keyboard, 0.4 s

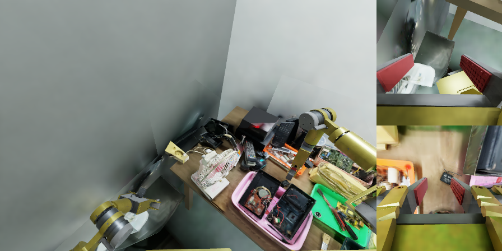R 496 795 422, 0 99 -13, -68 -10 -73, 48. L -182 829 319, 16 88 45, 95 -1 -33, 83. Base. Camera 857, 0 73 68, 100 0 0

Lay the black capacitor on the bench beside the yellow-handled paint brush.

R> a3 f1 s2 k3 e20 l1 z2
